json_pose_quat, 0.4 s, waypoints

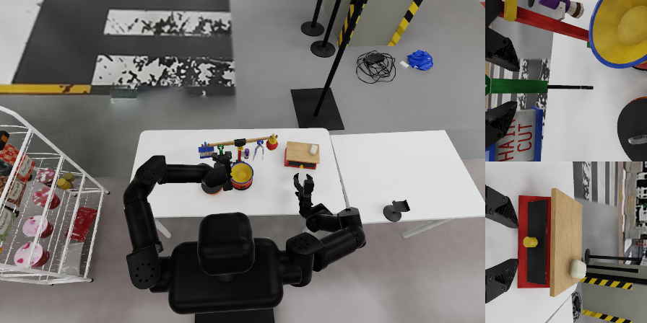R 531 -431 77, 93 -16 -34, -17 -99 0, 41. L 601 29 243, 73 10 -68, -11 99 3, 38. Camera -103 -36 1395, 49 -3 -87, -5 -100 1
{"right": {"position": [0.531, -0.431, 0.077], "rotation": [0.051, 0.817, -0.069, 0.571], "gripper": 0.041}, "left": {"position": [0.601, 0.029, 0.243], "rotation": [0.398, -0.044, 0.916, 0.034], "gripper": 0.038}}

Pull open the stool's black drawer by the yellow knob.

{"right": {"position": [0.563, -0.436, 0.065], "gripper": 0.043}, "left": {"position": [0.588, 0.027, 0.255], "rotation": [0.398, -0.043, 0.916, 0.033], "gripper": 0.040}}
